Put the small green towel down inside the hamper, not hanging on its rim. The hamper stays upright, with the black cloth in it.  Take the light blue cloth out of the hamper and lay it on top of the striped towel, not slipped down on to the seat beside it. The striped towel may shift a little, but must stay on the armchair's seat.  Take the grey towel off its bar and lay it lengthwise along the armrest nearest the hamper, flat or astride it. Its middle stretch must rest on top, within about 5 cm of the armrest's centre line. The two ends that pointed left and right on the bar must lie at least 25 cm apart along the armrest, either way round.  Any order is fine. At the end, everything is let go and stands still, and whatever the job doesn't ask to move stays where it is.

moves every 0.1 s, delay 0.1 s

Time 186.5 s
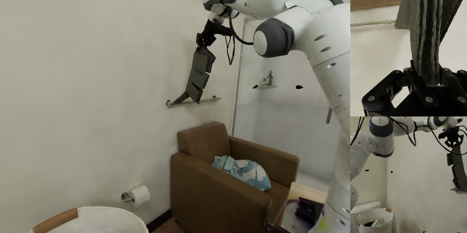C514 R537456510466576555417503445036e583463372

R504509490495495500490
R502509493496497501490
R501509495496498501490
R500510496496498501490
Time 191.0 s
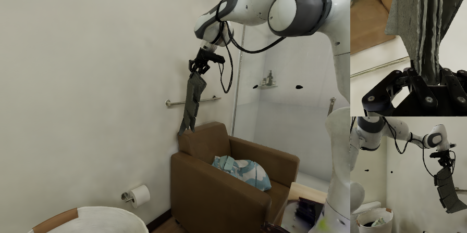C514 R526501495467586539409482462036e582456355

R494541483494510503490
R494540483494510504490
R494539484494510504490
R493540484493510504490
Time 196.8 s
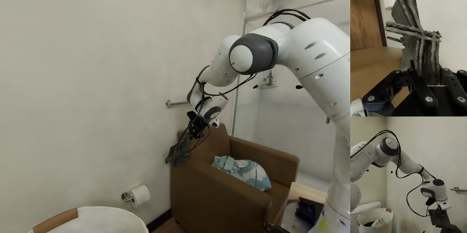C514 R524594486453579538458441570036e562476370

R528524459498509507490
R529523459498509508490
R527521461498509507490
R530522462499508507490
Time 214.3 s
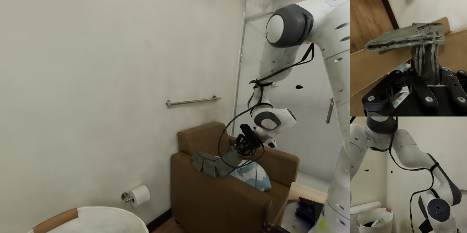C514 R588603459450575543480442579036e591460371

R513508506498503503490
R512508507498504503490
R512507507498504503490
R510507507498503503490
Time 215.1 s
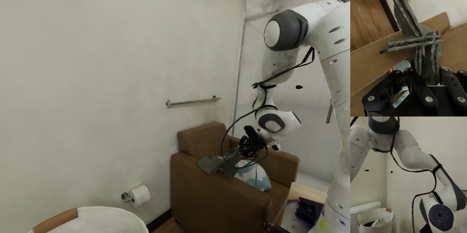C514 R591605459449574544485442580036e592461373

R503503507
R503503506
R502503504
R501503502
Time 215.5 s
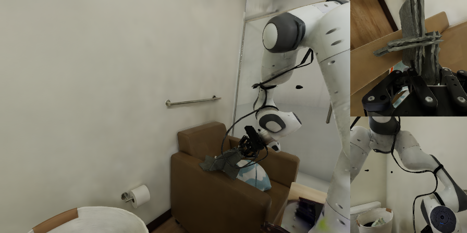C514 R592605461449573545486442580036e591462374

hold
hold
R498499498
R498498498
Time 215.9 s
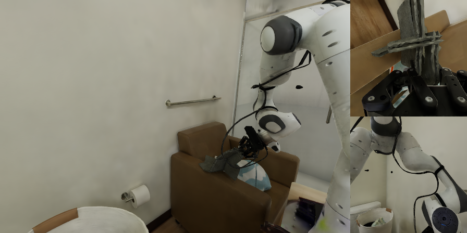C514 R593606461449574544486442581036e590463375

R499498498
R499499498
R500499498
R500499498
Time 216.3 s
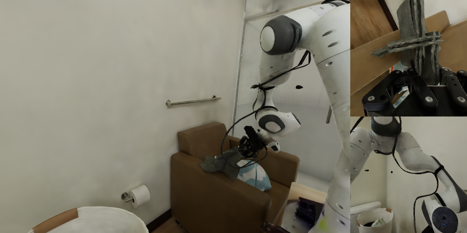C514 R592606461449574544486442581035e590463375

R500499498
R495502487
R490506476
R485509466500499499490
R483509461
R485510460503498498490
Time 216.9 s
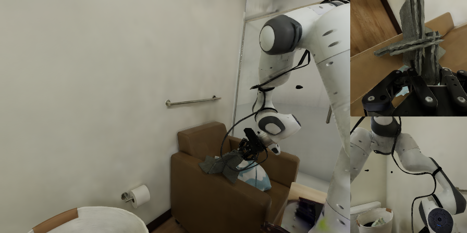C514 R589609455449575542485444582035e589463374

R488511460505497498490
R500515466506495496490
R509519470507492495490
R515521477507491495490
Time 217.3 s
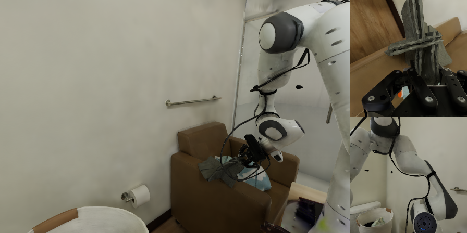C514 R588614444449576541480443580035e587463374

R518523483507492495490
R520523487506493495490
R516520490505495495490
R514521490503495495490
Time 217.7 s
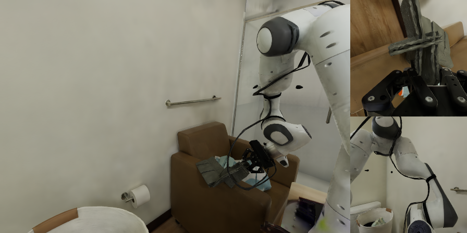C514 R592617441449575542474440575036e587464376

R511521489503495495490
R510521490503495495490
R510520492503495496490
R510517496504496497490
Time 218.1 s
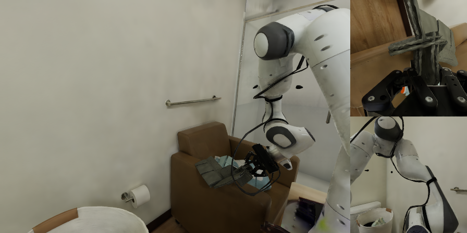C514 R594621437450577540468441574036e586467378

R510514498504497497490
R511512500504498497490
R510509502504498498490
R508507504504499498490
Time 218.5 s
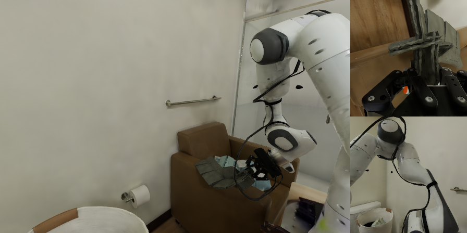C514 R596624435450577539465441573036e585469380

R508505505504500499490
R507504506504500499490
R506503506504500499490
R506503506504500499490
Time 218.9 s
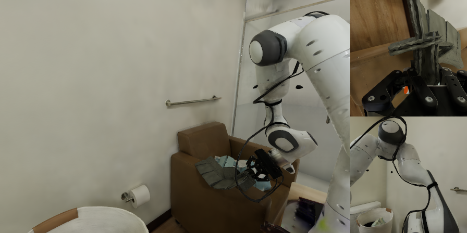C514 R596624435450577539464440572036e585470381

R505503505503500499490
R503503503
R500503501
R498502500
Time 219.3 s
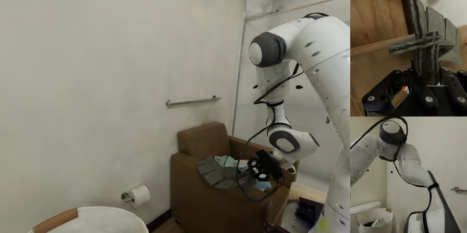C514 R598625436450576541464439570036e585470382

R497501500
R497500500
hold
hold
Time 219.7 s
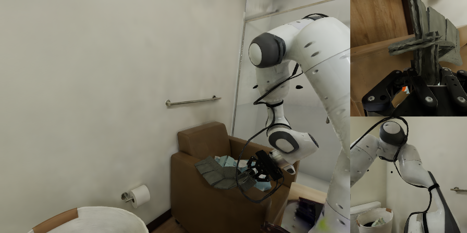C514 R597625436450576541464439570036e585471382

hold
hold
R508502503500498498490
R515504507500496495490
R519509509501494493490
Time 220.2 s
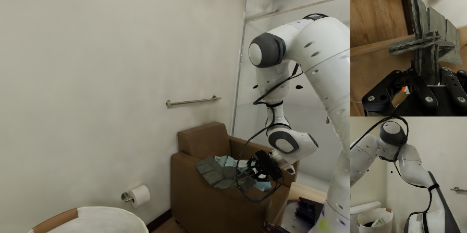C514 R598625437450576541463438570036e585471383

R522512509500492492490
R518511506499493493490
R516513503499494494490
R513513502499494494490
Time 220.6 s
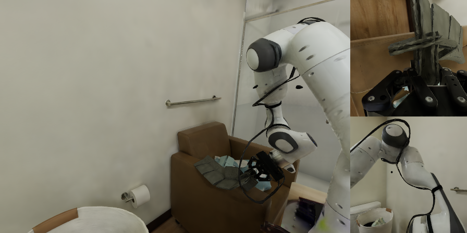C514 R602629440452578540456440566036e584475385

R511513501499494495490
R509510500499495496490
R507509500499496496490
R506510498499495496490
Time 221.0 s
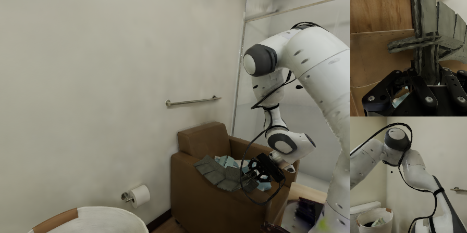C514 R603631441453580539453441565036e583477387

R506511498499495496490
R506513498499495496490
R506513498498495496490
R506512497498496496490
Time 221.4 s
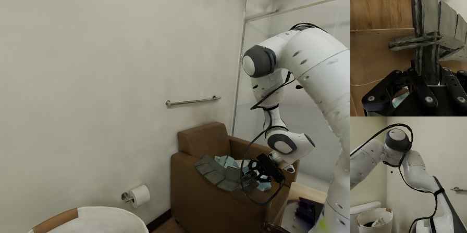C514 R603631441454580539451441564036e583477387

R505511497498496497490
R505511497498496497490
R505511497498497497490
R505510497498497497490
R505510497498497497490
R504510496498497497490
R504510496498497497490
R504510496498497497490
R504510496498497497490
R504510496498497497490
R504510496498497497490
R501505498499498499490
R499500499500500500490
R499500499500500500540
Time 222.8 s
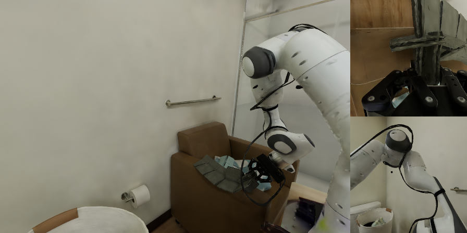C514 R604632442454580538451441564036e582478388

R499500499500500500540
R499500499500500500540
R499500499500500500536
R499500499500500500526
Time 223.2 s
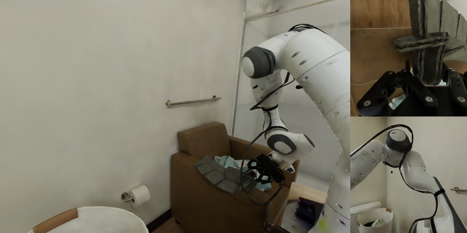C514 R603632442454580539451441564062e582478388

R499500499500500500517
R499500498500500500508
R500500498
hold
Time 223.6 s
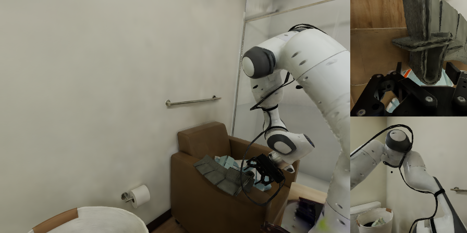C514 R603632442454580539451441564079e582478388

hold
hold
hold
hold
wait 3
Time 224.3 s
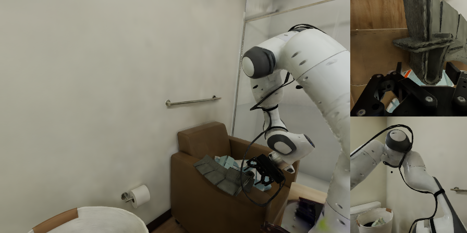C514 R603632441454580539451441564079e582478388

R505490496
R511482492
R515473488
R515465486
R512457487
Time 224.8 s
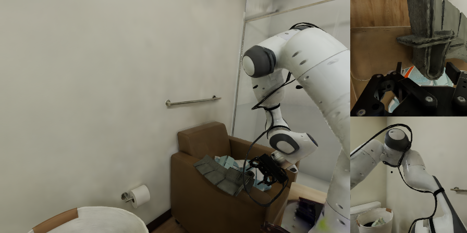C514 R608629439455581539450442564079e584475385

R509452488
R505442491
R501433493
R497423495
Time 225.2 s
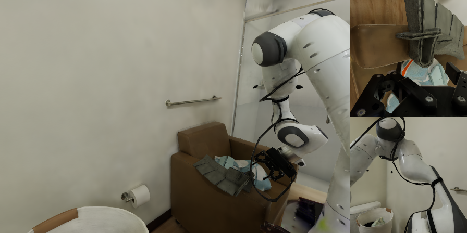C514 R611617437455581538449442563079e590465376

R494416497
R493412497500502503500
R493410498501503504500
R492430499503503505500
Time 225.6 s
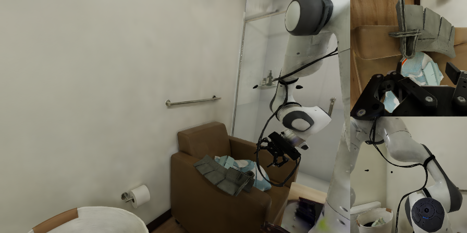C514 R612596435458584533446447566079e608451354

R490448503506503507500
R493466503506503506500
R500482501503503503500
R505491501
